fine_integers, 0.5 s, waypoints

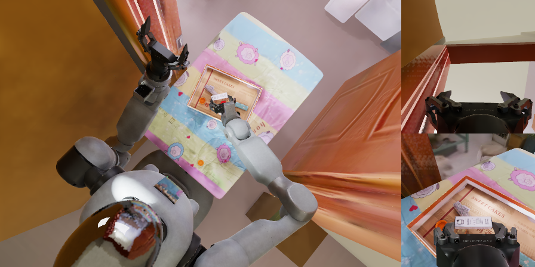R 496 113 62, 38 54 -75, 81 -58 -1, 78. L 376 234 747, 30 -7 95, 8 -99 -10, 102. Camera 200 -11 1329, 8 6 -99, 65 -76 1
49609,11296,6171,-23746,-12115,-8951,7837,37592,23422,74673,-4554,1295,-30137,10180

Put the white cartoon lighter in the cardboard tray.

55504,8591,2918,-24251,-11316,-9258,3768,37580,23416,74696,-4541,1313,-30143,10180
